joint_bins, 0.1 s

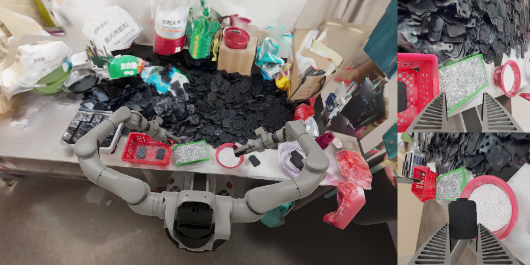R joints 20 -70 -122 -82 93 -66 51, 430 -231 169, -7 73 -68, 21 -66 -72, 52. L joints -19 72 115 -94 -141 62 12, 476 175 164, 8 -57 -82, -7 -82 57, 70. Camera -196 -19 1346, 54 3 -84, 7 -100 1

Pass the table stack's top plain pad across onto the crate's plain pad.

116 128 128 130 145 137 135 101 140 125 123 135 139 127 95 153
